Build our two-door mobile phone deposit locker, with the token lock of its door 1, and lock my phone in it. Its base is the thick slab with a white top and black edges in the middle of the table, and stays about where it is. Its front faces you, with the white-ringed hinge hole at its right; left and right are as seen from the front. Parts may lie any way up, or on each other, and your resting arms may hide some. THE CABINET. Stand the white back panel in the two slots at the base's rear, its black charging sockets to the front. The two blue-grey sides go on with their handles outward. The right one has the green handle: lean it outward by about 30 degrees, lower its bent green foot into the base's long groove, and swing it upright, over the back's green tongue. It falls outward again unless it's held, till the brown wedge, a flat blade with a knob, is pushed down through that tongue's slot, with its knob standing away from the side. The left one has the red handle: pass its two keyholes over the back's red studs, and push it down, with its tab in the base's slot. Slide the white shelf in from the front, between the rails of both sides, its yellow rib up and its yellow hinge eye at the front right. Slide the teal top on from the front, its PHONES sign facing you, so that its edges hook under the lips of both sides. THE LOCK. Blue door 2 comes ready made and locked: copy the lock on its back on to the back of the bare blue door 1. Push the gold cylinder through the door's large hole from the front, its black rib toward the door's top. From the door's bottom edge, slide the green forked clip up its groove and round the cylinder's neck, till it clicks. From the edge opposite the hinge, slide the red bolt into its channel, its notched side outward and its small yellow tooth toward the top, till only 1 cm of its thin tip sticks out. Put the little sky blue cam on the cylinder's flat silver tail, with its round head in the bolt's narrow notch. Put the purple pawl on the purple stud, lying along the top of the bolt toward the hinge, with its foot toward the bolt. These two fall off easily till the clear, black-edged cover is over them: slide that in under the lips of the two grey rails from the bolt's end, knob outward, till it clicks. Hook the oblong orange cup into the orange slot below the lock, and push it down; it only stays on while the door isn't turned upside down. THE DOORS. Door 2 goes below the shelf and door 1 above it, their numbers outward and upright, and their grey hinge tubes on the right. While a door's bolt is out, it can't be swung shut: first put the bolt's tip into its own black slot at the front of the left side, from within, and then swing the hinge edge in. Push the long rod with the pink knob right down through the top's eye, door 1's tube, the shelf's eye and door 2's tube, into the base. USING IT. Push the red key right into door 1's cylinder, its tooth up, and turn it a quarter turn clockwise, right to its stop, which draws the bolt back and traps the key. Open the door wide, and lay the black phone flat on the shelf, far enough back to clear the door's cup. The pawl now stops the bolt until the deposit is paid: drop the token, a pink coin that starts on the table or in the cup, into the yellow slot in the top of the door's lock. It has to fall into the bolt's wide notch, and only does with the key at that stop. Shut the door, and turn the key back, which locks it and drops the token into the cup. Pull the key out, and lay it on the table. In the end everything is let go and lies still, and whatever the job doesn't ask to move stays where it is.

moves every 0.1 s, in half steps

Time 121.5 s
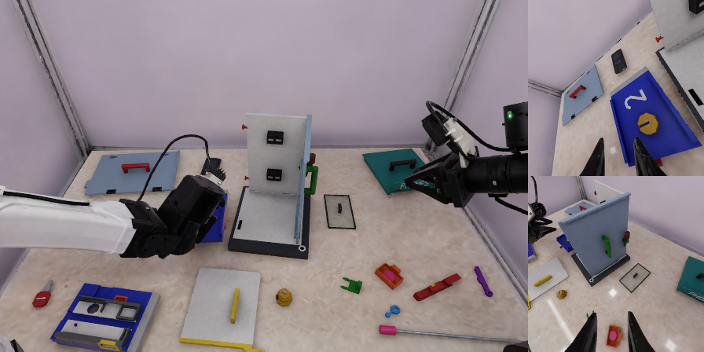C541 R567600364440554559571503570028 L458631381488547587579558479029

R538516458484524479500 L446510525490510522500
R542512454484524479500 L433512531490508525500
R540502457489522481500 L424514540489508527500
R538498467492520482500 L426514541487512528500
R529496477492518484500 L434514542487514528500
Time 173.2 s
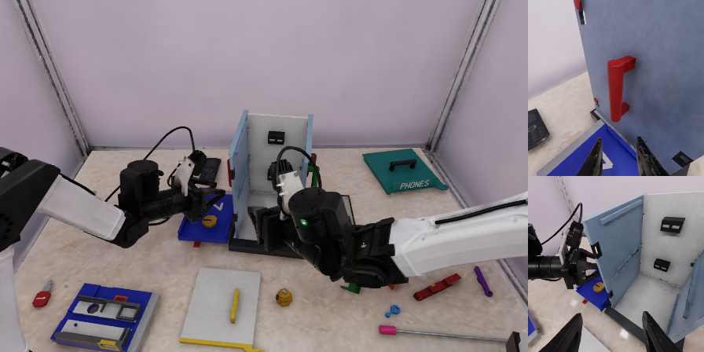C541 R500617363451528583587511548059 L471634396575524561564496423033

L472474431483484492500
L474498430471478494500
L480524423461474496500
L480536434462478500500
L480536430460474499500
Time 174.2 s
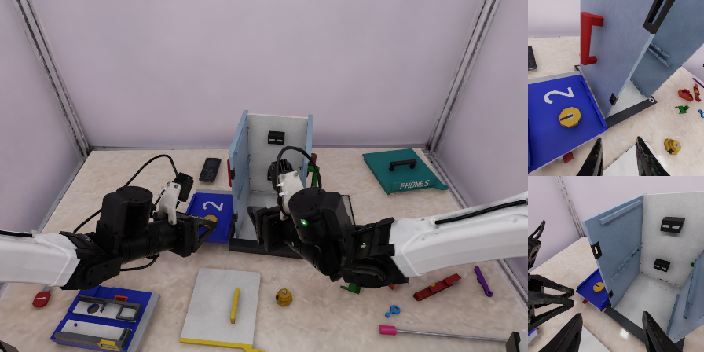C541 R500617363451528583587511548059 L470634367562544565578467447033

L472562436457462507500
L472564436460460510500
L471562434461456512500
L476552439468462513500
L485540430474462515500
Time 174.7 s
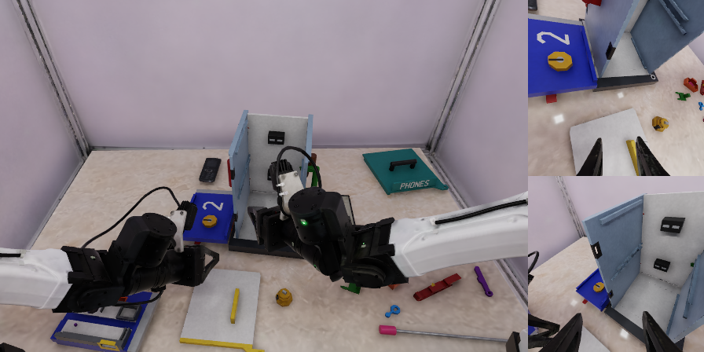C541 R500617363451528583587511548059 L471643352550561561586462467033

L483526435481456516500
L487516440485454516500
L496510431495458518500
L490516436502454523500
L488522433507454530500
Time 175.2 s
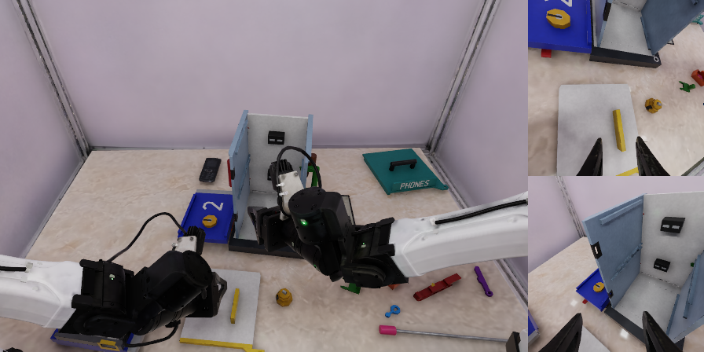C541 R500617363451528583587511548059 L477644336536569563593466483033

L490524432520460533500
L491522438530464535500
L481518456534470530500
L481522465539476532500
L481520474543482531500
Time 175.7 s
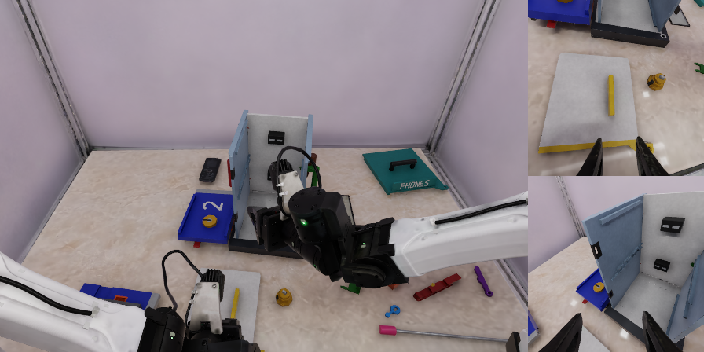C541 R500617363451528583587511548059 L482650322518567572598483492033

L484514481542488529500
L483518492541492525500
L479514508537494522500
L481512516534496520500
L484502514527500516500
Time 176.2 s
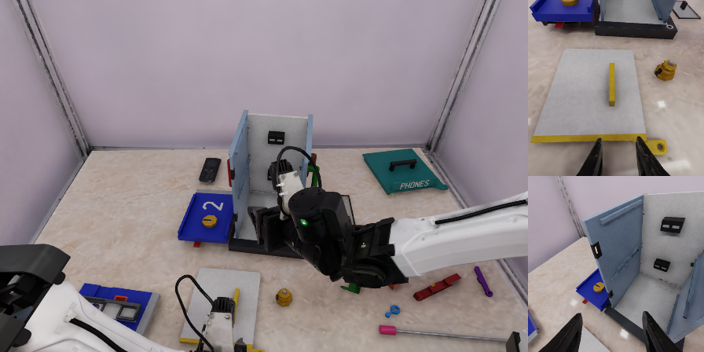C541 R500617363451528583587511548059 L483658319508559580600495493033

L486494518523500511500
L488488521521500508500
L488490526519500509500
L487494528518500509500
L486498531519502511500
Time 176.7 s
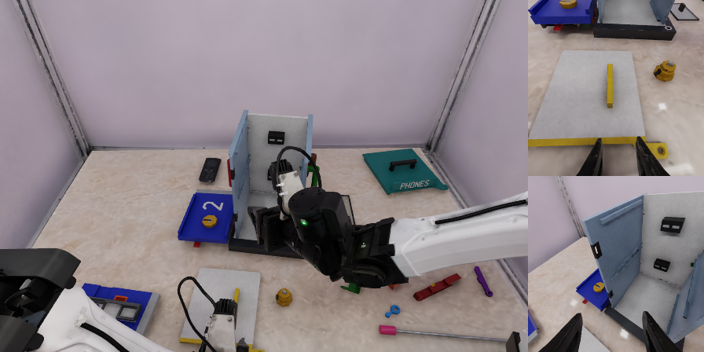C541 R500617363451528583587511548059 L484658319509557582600495493033

L481500535517500512500
L477500531518500514500
L472502524518500514500
L469500519517500517500
L468500517517500517500
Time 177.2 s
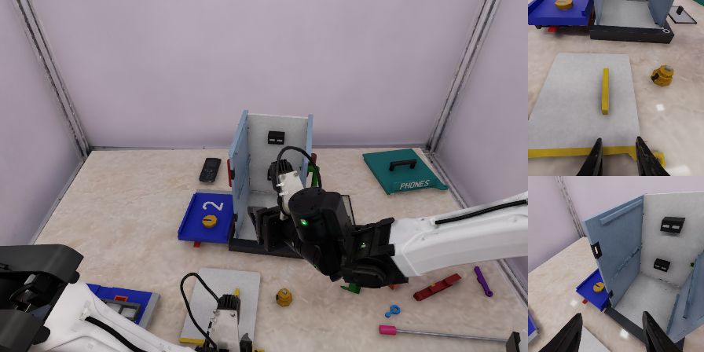C541 R500617363451528583587511548059 L485658321510557582599493492033

L468498517517500517500
L468498517517500517500
L470498516516498515500
L480496514511498510500
L487494510507498506500
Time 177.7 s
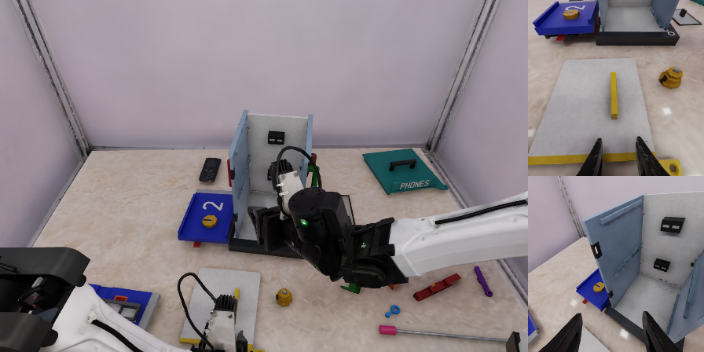C541 R500617363451528583587511548059 L483659323507552585600499492033

L494494505
L495498503
L499498498
hold
hold
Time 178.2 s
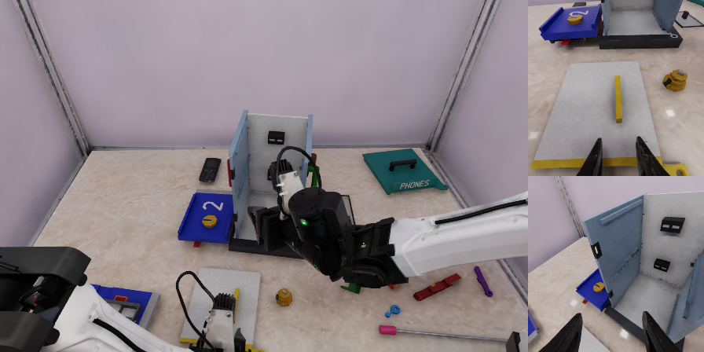C541 R500617363451528583587511548059 L482658324506551586600501493033

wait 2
L504504509
L505508520
L506508522
L508510521
L512510516497502495500
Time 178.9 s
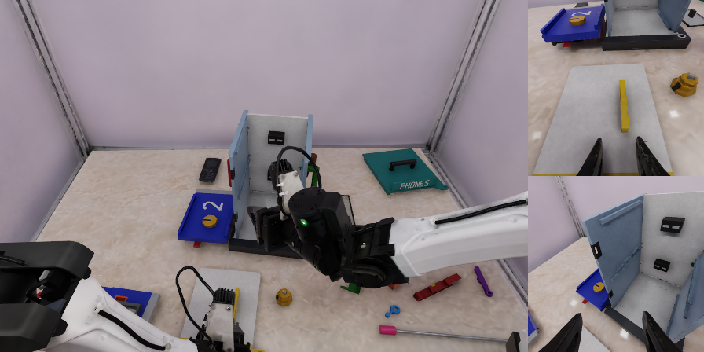C541 R500617363451528583587511548059 L481659327504551586600503494033

L513512514497504495500
L511512515497504495500
L514512516497502495500
L516512515497502495500
L516510510497502495500
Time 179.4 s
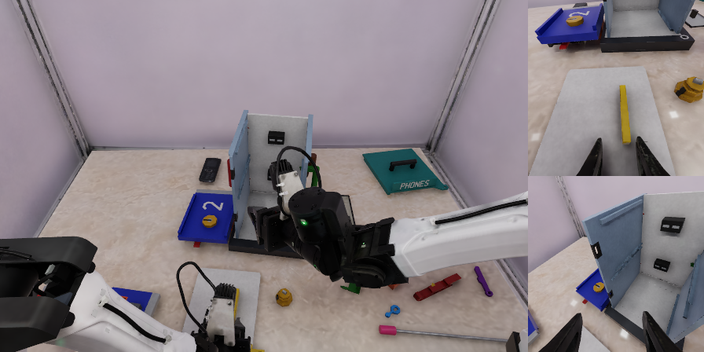C541 R500617363451528583587511548059 L481660330505550586600502493033

L513512505497502495500
L509512500
L508512498
L506512499
L506510499
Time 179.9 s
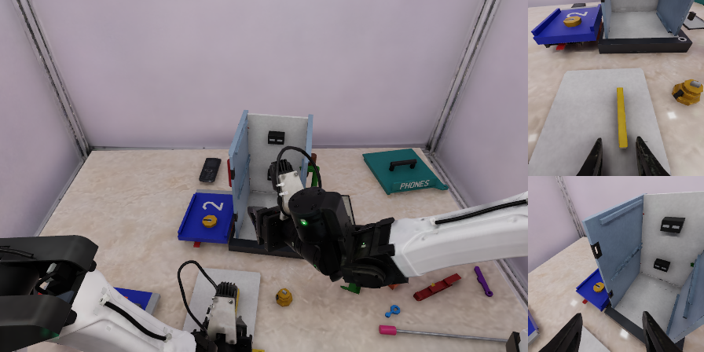C541 R500617363451528583587511548059 L482660331506550587600501493033

L506510499
L504510498
L504508498
L502504499
hold
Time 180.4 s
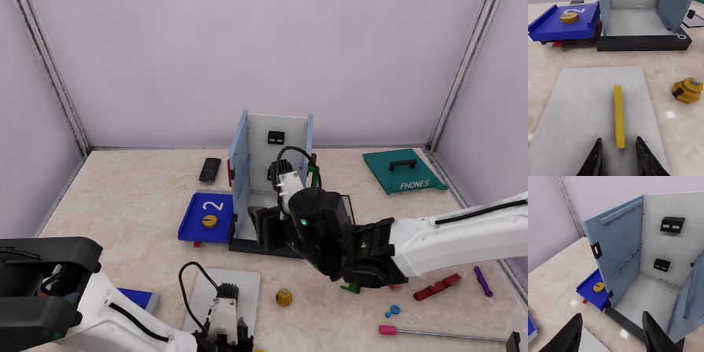C541 R500617363451528583587511548059 L482662331506550586600500492033

hold
hold
L499500498498500501467
L499498498500500500467
L500498500500500500482
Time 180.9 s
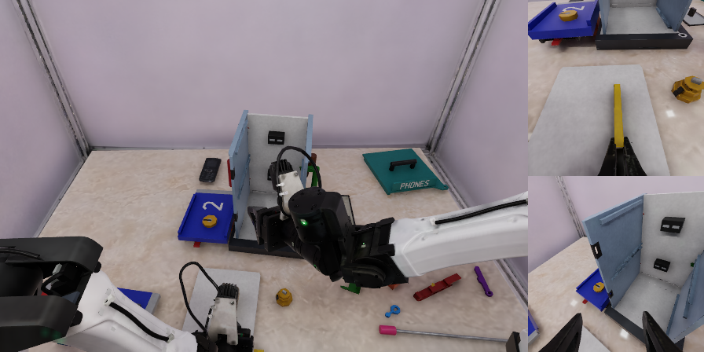C541 R500617363451528583587511548059 L482662331506551586600500492008

L500498500500500500493
L500498500500500500493
L500498500500500500493
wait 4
R523506507495496494500 L500474500
R546510514488494488500 L500450500
R574510516482490480500 L500430500
R596506517479486474500 L504412500
R600508506477482471500 L512406501
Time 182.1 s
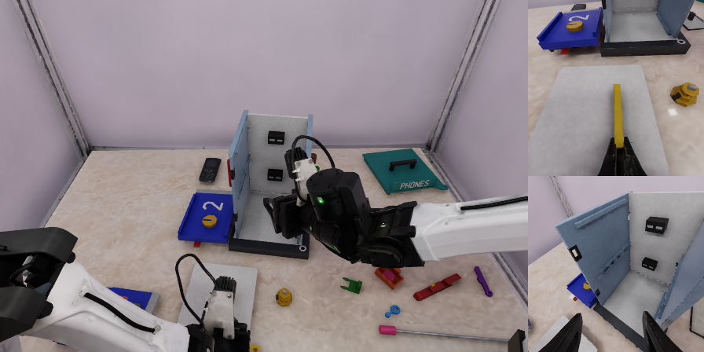C541 R509614369452535580587510548059 L481655331506552585600502492008

R597510494479476465500 L520408506503500501493
R594516484480470461500 L524412509503500505493
R600514482483470459500 L530412512504502509493
R583514488488478466500 L519432511504502509493
R566504476493474470500 L525428515505502515493
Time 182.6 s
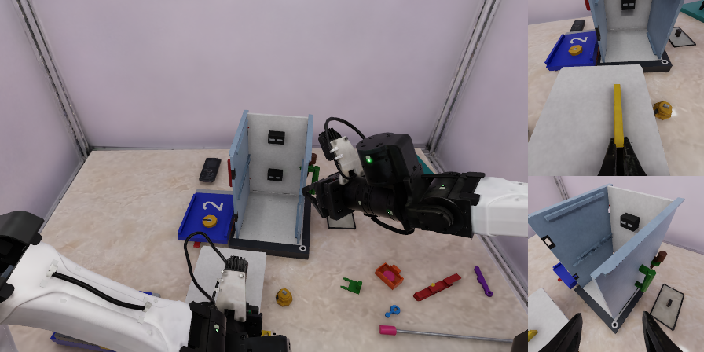C541 R526610371451548572583501556059 L486643332504552585599505492008

R548496462496466473500 L534420520507502519493
R548482457499460474500 L549406525508502521493
R548464457506460480500 L553408528508504527493
R535460453509460482500 L543424526508504536493
R521462450509460487500 L533434524509504538493
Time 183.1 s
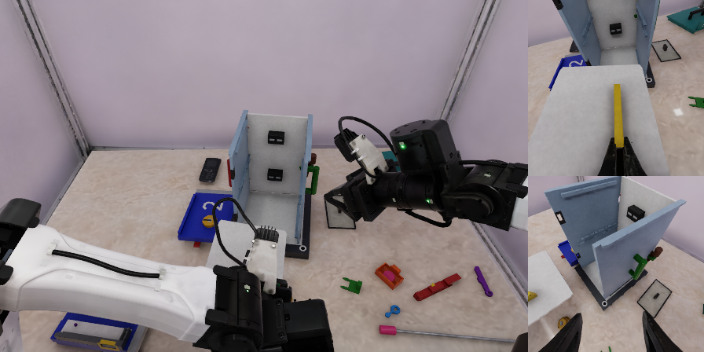C541 R535607365444554563571491570059 L496628335502552585599514490008

R512470459508468489500 L520448519508504532493
R509476467506474493500 L514456525508502527493
R504478471506478495500 L512464530509502524493
R503478474505480496500 L518466534509502520493
R504474476505484497500 L517470532509502515493
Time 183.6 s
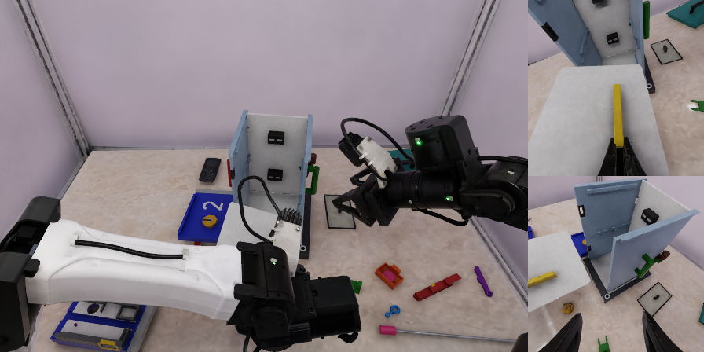C541 R536605361440555558561486578059 L501622339496552585596526488008

R503476483504488500500 L511478528510502513493
R502478486504490500500 L509484524511500508493
R502482490503492501500 L509490524511500504493
R501484493503494501500 L510492526512500501493
R501482493504496503500 L513492527511500499493
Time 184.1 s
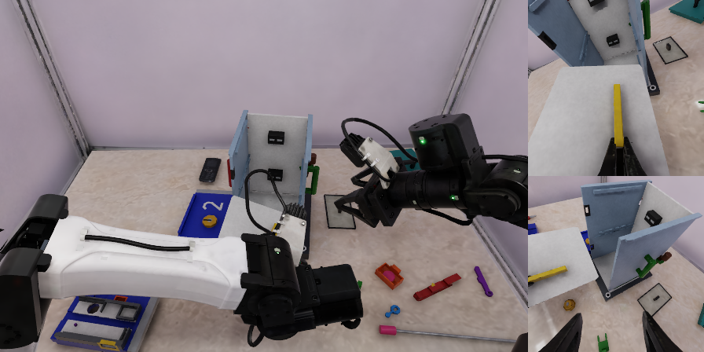C541 R537605360438555556559485579059 L501622342495552585594531487008

R501482493 L514492525510500498493
R501482493 L511494519510498498493
R500488496 L509494514510498498493
R499494498 L509494509510498498493
L509494509510500498493
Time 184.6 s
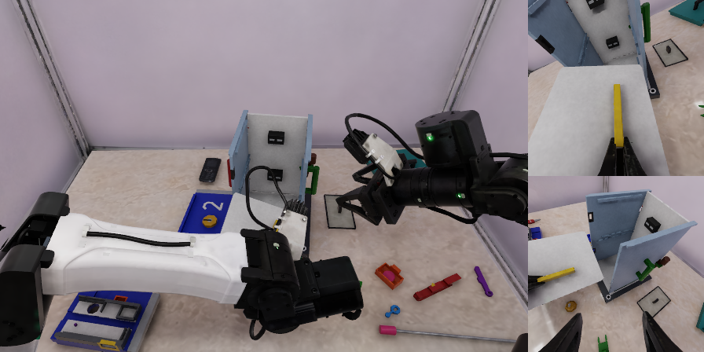C541 R537602359436553556558485580059 L501622344495551586594531487008

R500504500 L507494510510498498493
L506494508510498498493
L503494507509498500493
L503496505507498501493
L502496504
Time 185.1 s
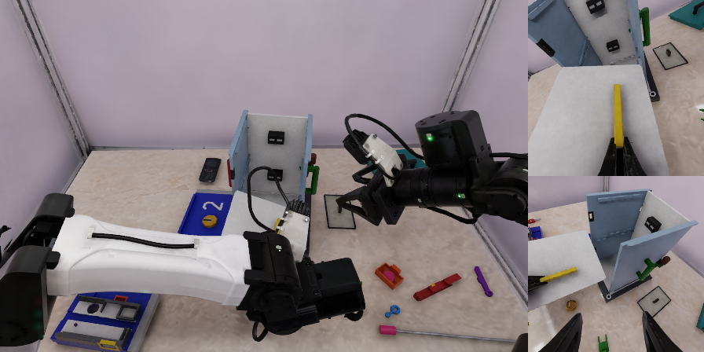C541 R537602359437553556558485580059 L502623345495549587594531488008

L501494502
L501492502
L502494499
L502494499
L502496499
L502496499
L502496499
L502496499
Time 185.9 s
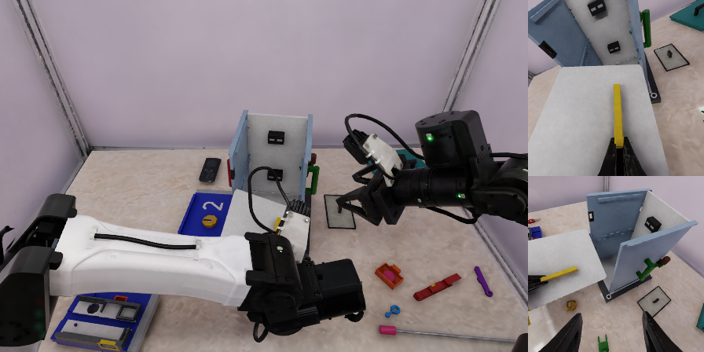C541 R537602359437553556558485580059 L502622345494548588594532489008

L502496499
hold
hold
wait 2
L499500507
L501500515
